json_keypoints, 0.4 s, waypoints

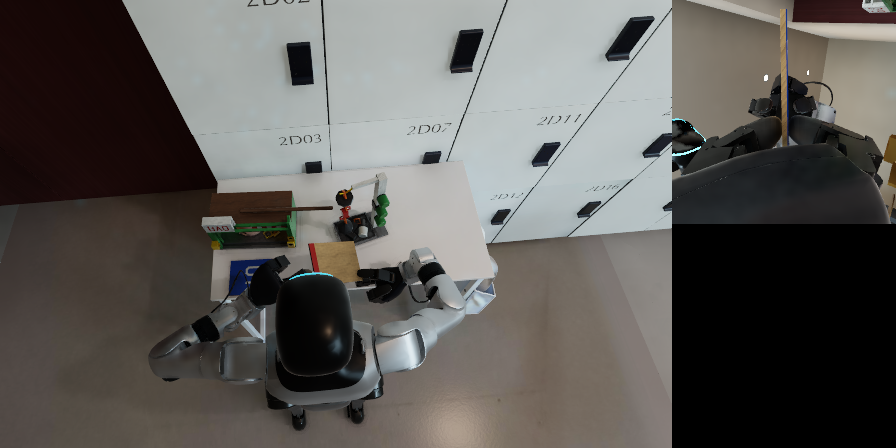R 219 -90 122, 4 83 55, 8 55 -83, 4, tips -13 81 123, -13 94 122, -50 44 58. L 196 34 204, 40 -79 -47, -7 -54 84, 32, tips 10 64 124, 12 104 130, 46 41 54. Camera -126 -34 1085, 46 -1 -89, -7 -100 -2
{"right": {"points": [214.5, -190.1, 55.0, 217.8, -97.0, 131.5, 219.8, -83.7, 111.6], "thumb": [-13.0, 80.9, 122.6], "index": [-13.0, 93.7, 121.6], "middle": [-50.2, 44.1, 58.4]}, "left": {"points": [148.2, 128.0, 260.5, 194.4, 19.7, 225.7, 198.3, 47.8, 182.2], "thumb": [9.7, 63.6, 123.6], "index": [11.9, 104.0, 130.4], "middle": [46.0, 40.6, 54.3]}}

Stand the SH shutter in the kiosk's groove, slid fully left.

{"right": {"points": [218.7, -189.7, 57.7, 221.6, -95.6, 132.8, 223.5, -84.6, 116.2], "index": [-13.0, 93.8, 121.6]}, "left": {"points": [160.0, 100.0, 240.5, 204.9, -8.2, 205.0, 209.6, 17.9, 164.4], "thumb": [9.8, 63.1, 123.7], "index": [11.9, 104.2, 130.5]}}
